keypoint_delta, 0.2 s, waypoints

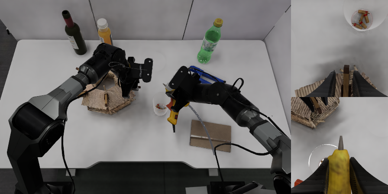R 94 677 335, -52 75 42, 56 -7 82, 23. L -32 713 377, 27 96 10, -13 14 -98, 21. Camera 859, 0 91 42, 100 0 0

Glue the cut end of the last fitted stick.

R499503498513498517487502479 L492483506508499502498498513
